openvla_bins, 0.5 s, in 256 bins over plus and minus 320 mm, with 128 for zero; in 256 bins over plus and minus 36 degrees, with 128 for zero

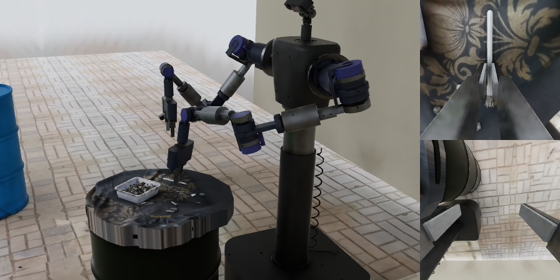R -203 -44 2351, 1 94 34, -31 -32 89, 90. L -146 174 2033, -15 90 41, 47 -30 83, 8. Camera 889, 0 -94 -34

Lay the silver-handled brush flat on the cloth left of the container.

128 128 128 128 128 128 254 128 119 125 128 128 128 0
